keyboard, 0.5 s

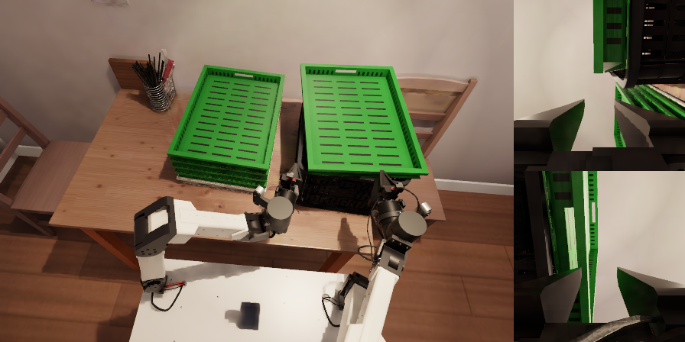R 353 687 426, 0 2 100, 1 -100 2, 37. L 123 708 461, 32 1 95, 0 100 -1, 35. Camera 1004, 1 84 54, 100 -2 0

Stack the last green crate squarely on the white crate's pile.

R> d30 f12 w1 e1 L> d32 s20 q3
